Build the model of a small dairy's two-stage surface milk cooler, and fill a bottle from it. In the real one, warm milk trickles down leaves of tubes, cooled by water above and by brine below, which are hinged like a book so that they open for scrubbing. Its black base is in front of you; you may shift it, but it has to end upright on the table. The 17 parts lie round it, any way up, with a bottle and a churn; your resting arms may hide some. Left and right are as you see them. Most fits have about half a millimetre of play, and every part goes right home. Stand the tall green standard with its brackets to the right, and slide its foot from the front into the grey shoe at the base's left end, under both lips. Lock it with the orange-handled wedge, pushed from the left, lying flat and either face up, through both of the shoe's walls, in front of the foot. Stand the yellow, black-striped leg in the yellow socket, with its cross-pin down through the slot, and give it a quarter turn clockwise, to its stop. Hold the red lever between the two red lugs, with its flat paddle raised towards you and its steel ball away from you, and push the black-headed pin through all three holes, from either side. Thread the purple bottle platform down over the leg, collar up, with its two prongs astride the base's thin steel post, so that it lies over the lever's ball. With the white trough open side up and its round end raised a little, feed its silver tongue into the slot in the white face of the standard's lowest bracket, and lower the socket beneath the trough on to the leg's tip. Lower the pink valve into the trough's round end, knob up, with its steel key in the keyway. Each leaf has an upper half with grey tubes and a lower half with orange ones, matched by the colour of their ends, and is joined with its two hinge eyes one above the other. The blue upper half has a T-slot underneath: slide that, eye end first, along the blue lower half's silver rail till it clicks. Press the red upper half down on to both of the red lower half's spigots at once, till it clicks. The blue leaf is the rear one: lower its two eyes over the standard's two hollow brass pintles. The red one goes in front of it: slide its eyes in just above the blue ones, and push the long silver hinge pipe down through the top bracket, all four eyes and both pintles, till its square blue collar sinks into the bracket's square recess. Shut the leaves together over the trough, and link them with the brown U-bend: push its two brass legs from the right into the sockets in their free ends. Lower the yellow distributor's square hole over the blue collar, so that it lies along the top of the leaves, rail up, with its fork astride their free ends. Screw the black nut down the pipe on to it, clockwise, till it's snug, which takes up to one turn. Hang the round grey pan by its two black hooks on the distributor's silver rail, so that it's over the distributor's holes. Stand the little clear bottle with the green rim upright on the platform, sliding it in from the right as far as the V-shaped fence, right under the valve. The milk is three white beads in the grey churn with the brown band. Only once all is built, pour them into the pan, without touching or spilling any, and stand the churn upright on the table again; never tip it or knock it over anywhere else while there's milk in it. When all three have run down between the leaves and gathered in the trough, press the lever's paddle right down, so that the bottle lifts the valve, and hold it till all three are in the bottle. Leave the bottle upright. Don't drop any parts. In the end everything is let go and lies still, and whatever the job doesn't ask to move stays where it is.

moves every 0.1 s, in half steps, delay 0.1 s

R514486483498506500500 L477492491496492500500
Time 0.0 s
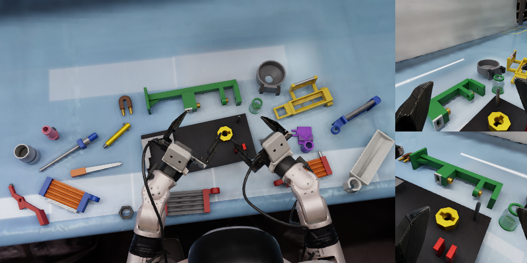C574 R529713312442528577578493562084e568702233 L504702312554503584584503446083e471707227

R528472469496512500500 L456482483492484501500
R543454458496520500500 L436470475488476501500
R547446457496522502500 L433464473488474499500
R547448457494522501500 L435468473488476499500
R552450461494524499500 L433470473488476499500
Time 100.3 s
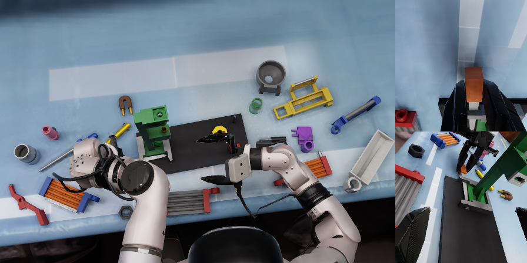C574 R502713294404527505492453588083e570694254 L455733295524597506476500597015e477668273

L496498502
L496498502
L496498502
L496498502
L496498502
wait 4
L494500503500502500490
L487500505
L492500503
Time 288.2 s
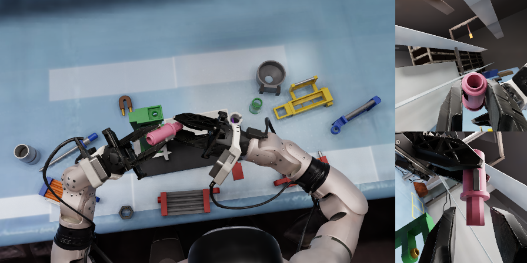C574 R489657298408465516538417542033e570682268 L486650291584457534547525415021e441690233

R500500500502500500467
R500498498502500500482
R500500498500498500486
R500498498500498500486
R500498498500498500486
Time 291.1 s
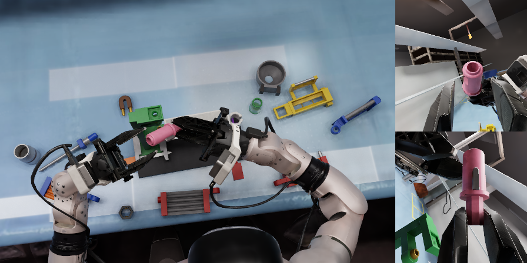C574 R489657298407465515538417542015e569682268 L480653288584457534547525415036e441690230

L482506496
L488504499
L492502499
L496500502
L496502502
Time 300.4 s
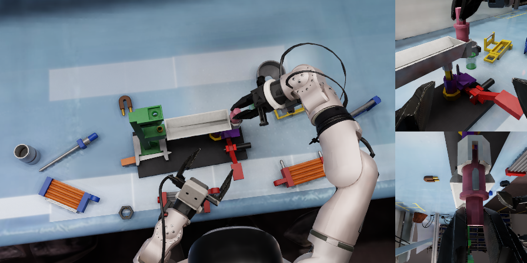C574 R519695315433572485520498402015e561650278 L511707292553516584585500447079e461703214

R502512502
R500510500
R500506500
Re492496503
Re492496503
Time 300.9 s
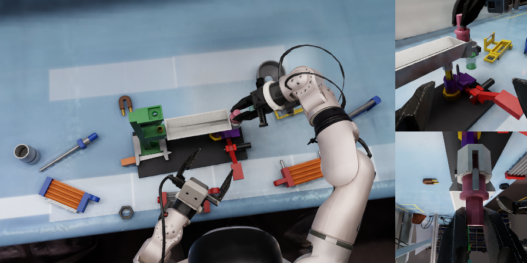C574 R519697315433573484521498402015e560651279 L511707292553516584585500447079e461703214

hold
hold
hold
hold
R500504500
R500512500
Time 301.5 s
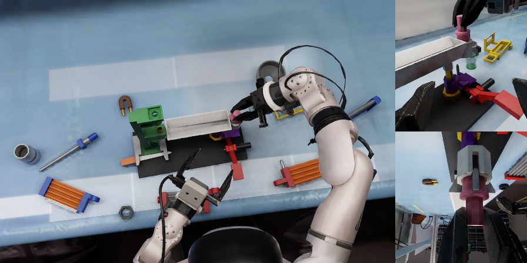C574 R519698315433572484521498402015e560651279 L511707292553516584585500447079e461703214

R498512500
R500514500502500500490
R500512500
R500516498
R502516498
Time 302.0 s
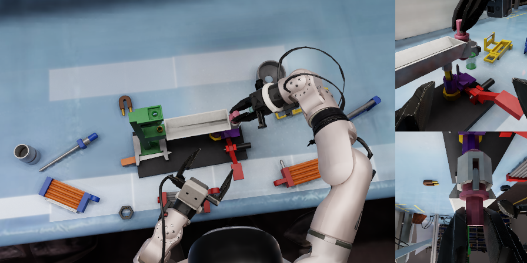C574 R519700315432572485521499402015e560652279 L511707292553516584585500447079e461703214

R502512498
R502508498
R502504498
R502504498
R502504498
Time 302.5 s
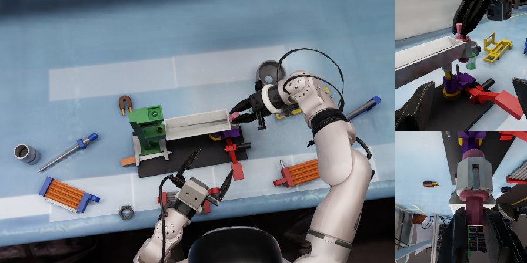C574 R519701315432572485521499402015e560653279 L511707292553516584585500447079e461703214

R502504500
R502504500
hold
hold
hold
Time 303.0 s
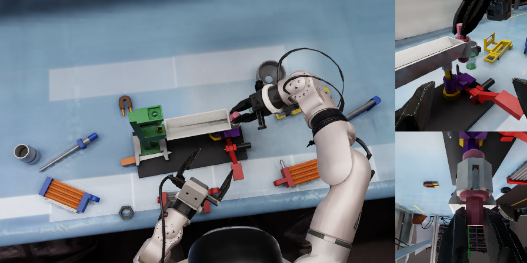C574 R519701315432572485521500402015e560653279 L511707292553516584585500447079e461703214

R500502498500498500516
R500502498500498500516
R500502498500500502512
R500496502
R500496502
R500496502
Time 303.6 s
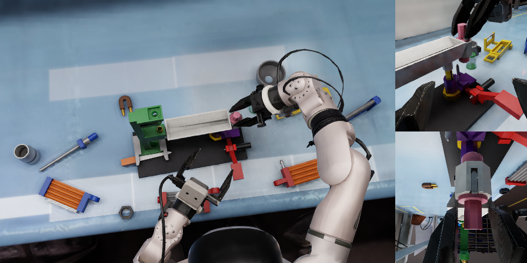C574 R519702315432572485521499402029e560653279 L511707292553516584585500447079e461703214

R498496502
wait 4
R514484502
R528470505
R535462508
R533460510
R521472508
R510486505
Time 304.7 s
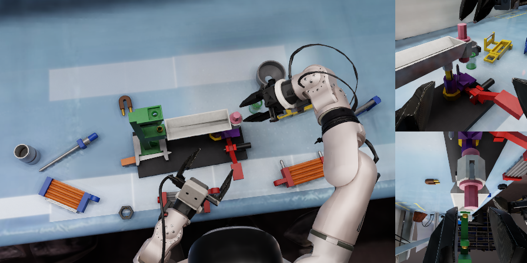C574 R525696316432572485521499402029e562652278 L511707292553516584585500447079e461703214

R502494502
R498498500
hold
R474484499501498512500
R452472501501498528500
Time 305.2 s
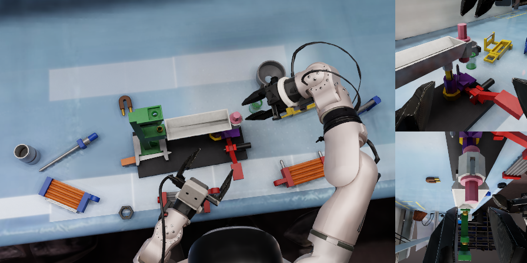C574 R525694316431571485521500402029e562652278 L511707292553516584585500447079e461703214

R432454499502498540500
R426446498501496546500
R426438496501496548500
R430434498501498548500
R438428495499498548500
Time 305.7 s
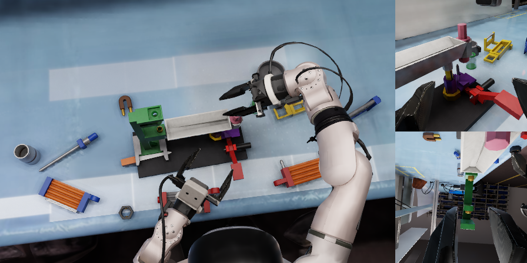C574 R511684316414548483522506403029e560653279 L511707292553516584585500447079e461703214

R440426493497498548500
R448424494497498550500
R453422493497498550500
R462418494495498550500
R466416494495498550500
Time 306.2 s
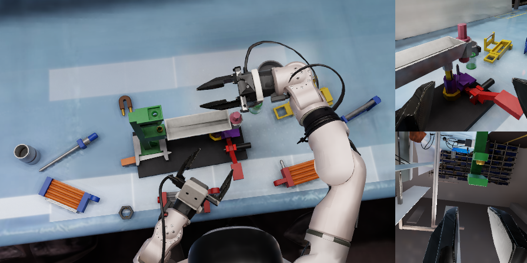C574 R500668315403515482520512403029e558654280 L511707292553516584585500447079e461703214

R474416495493498549500
R480414496493500549500
R490414495493500549500
R494414495493498549500
R502416496493498549506
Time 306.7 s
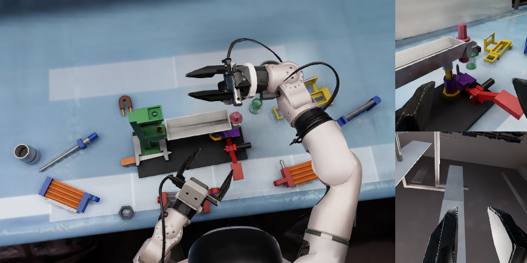C574 R496651314404480482516513402029e557655280 L511707292553516584585500447079e461703214

R506416499491498549506
R516418500491498549506
R520420500489498549500
R528424501489498549505
R532426501489498549500
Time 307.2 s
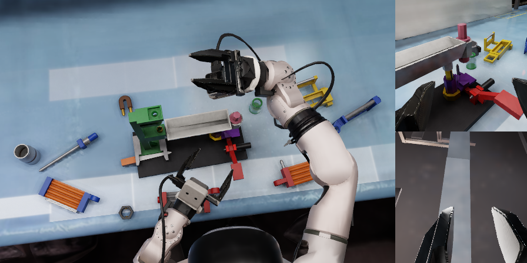C574 R499634315417446484512511401037e556657280 L511707292553516584585500447079e461703214

R538430504489498549500
R544434505489496549500
R549440507489496549505
R553444508489496547505
R557448508489496547506e500520500
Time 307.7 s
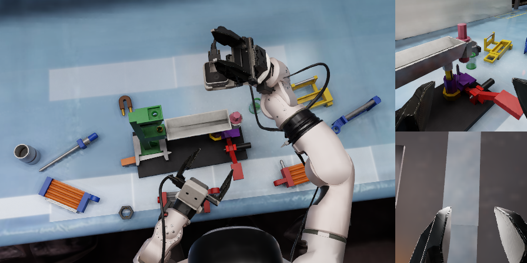C574 R508620317441420490509506401043e555658280 L511707292553516584585500447079e461703214

R559452509487496547500e500520500
R563458509489496547500
R566460507489496547500
R571468512487498547505
R573474512487498547505
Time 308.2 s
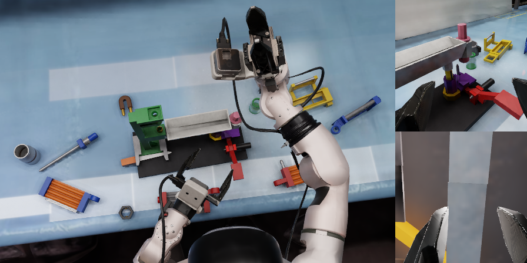C574 R522612320472404498508499400048e555661280 L511707292553516584585500447079e461703214

R575482514487496547505
R575488514487496547500
R575496516487496545505
R577500516487498545500
R577508516487496545505
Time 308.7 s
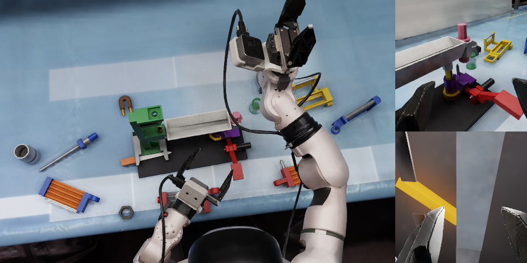C574 R539609325506401509510491401056e556663280 L511707292553516584585500447079e461703214

R577514514487496545500
R575520516487496545500
R573524516487496545500
R571532516487496545505
R571536514487496545505e496524496
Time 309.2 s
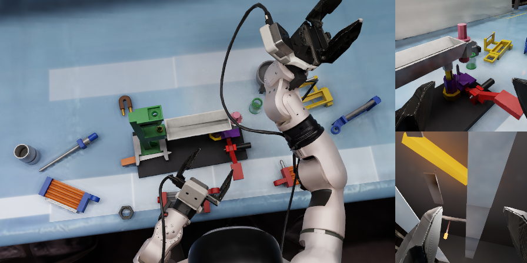C574 R557614330539410521514483402061e556666279 L511707292553516584585500447079e461703214

R544524507493498529500e494520497
R542524503495498528500
R548530503493498529500
R538526506493496523500
R536530506493498525506
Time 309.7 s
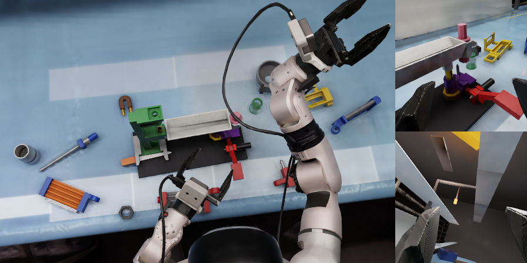C574 R570623333561426529519478404064e556670279 L511707292553516584585500447079e461703214

R542540507493498531506
R534536504493498525500
R532538501495498526500
R536546504493496529500
R528538503495496526500
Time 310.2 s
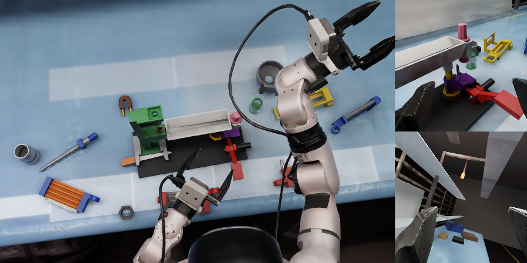C574 R579633335575444535524475406069e556672278 L511707292553516584585500447079e461703214

R528540501495496526507
R530550501493496529507
R524542501493498523500
R522544500493498525500
R524554501493498529500
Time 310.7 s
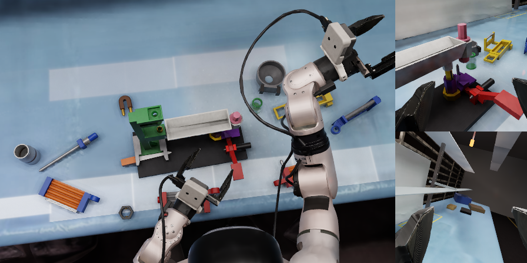C574 R586645336585465539530473409076e557675277 L511707292553516584585500447079e461703214

R520548498495496526500
R518548498495496526506
R518554498495496528506
R514548498495498524500
R513550495495498526500
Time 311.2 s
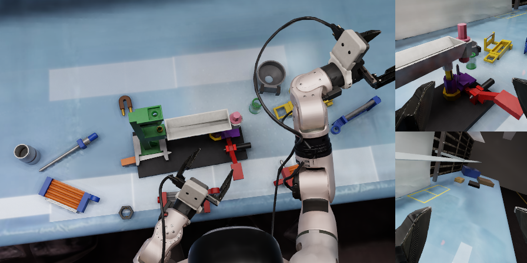C574 R592659336591489541537473411081e557678276 L511707292553516584585500447079e461703214

R513558493495498528500
R511550495495496524500
R507550493497496526500
R507558493497498528500e491520491
R505550492497498524500
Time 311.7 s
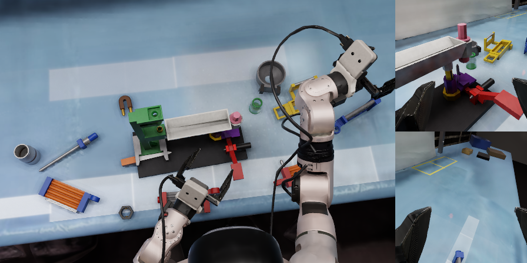C574 R595674335590513541543476413081e557681274 L511707292553516584585500447079e461703214

R507550489497500524500
R508554485497500526500
R501550490497498524500
R499552488499498524500
R498558486499498528500
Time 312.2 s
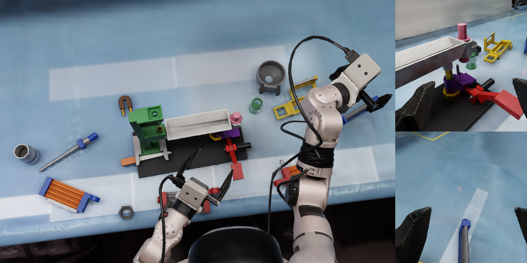C574 R597690332585535539548482414081e556685272 L511707292553516584585500447079e461703214

R495550487499498524500
R493548487499500524500
R492556483499500526500
R494550485499500524500
R495542487502500520500
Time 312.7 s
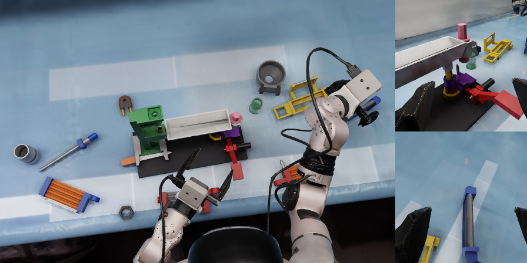C574 R596705327575556536550489414081e555688269 L511707292553516584585500447079e461703214

R497534492502500516500
R497534492502498514500
R498524496503498512500
R498514498503498506500
R500510500502500502500
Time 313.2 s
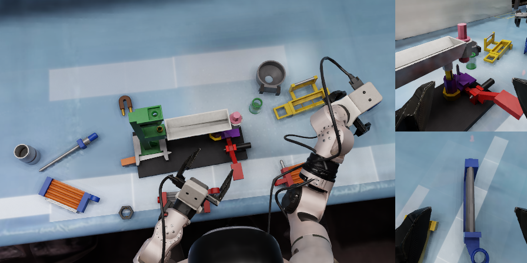C574 R595715325565568535550496414081e555691267 L511707292553516584585500447079e461703214

R504508500502500500500
R506506503
R508504505504498500500
R510502503
R510502503504500498500
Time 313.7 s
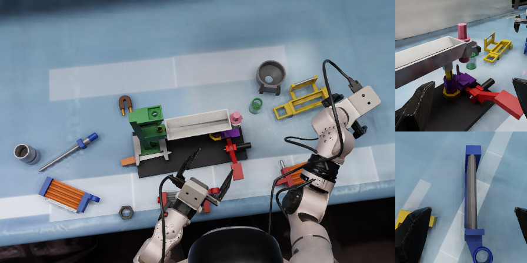C574 R595719324561571534550498414081e556691267 L511707292553516584585500447079e461703214

R508496503
R508490505
R508486505505500494500
R506486505503500494500
R506484505505498492500
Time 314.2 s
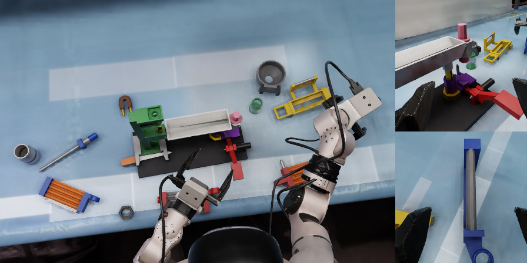C574 R595722324560573534550499413081e556691267 L511707292553516584585500447079e461703214

R506482505505498492500
R506484505505498492500
R502492502
hold
hold
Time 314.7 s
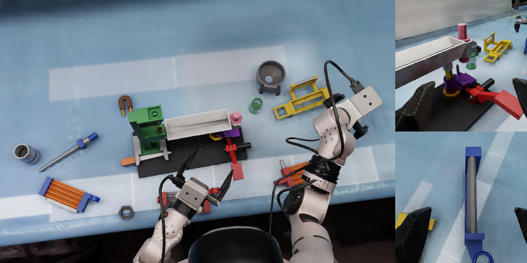C574 R595720325562570536550500414081e557691266 L511707292553516584585500447079e461703214

hold
hold
R510510505500500500460
R517518510500500500460
R519524510498500500460
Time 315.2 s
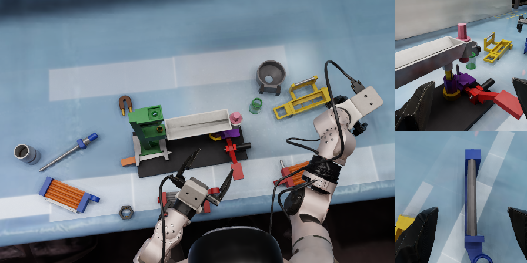C574 R597720325562570536550500414058e557691266 L511707292553516584585500447079e461703214

R513518511500500500479
R511514511500500500491
R511510509
R507506507
R505506507
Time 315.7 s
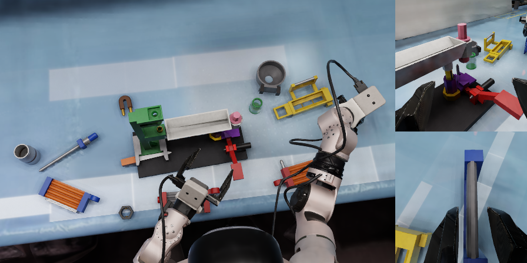C574 R600724327562570536550499414028e559689268 L511707292553516584585500447079e461703214

R507508507
R511508507
R508506505
R502502504
hold
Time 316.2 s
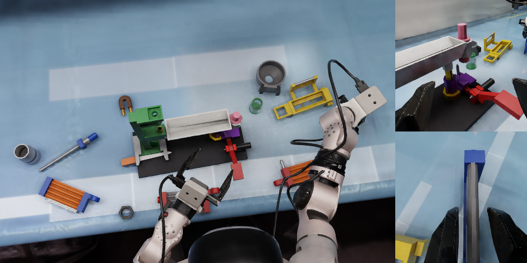C574 R601726328562570536550499414028e561687269 L511707292553516584585500447079e461703214

R500496502
R500496502
R500494504
R500496502
hold
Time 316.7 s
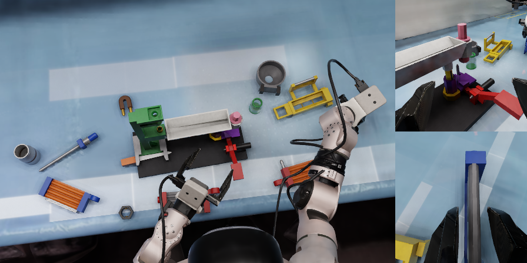C574 R601726328562570536551500414028e560687269 L511707292553516584585500447079e461703214

hold
hold
R502500500500502500473
R502500500500502500473
R500500500500500500487
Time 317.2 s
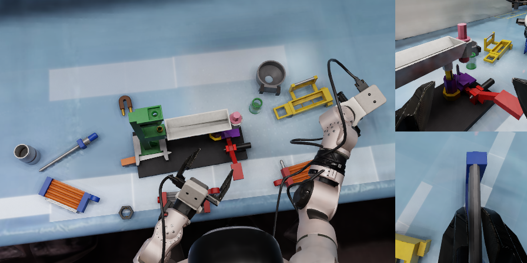C574 R601726328562570536551499414012e560687269 L511707292553516584585500447079e461703214

R500500500500500500491
R500500500500500500491
R500502500500500502491
hold
hold
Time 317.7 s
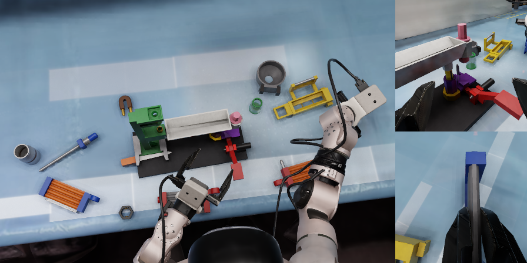C574 R601726328562570536550499414010e561687269 L511707292553516584585500447079e461703214

hold
hold
R498478500 L478496496502494504500
R498454498 L457492489503488508500
R487438491500490498491 L433486487508482515500
R474438483500480500491 L421482487512480517500
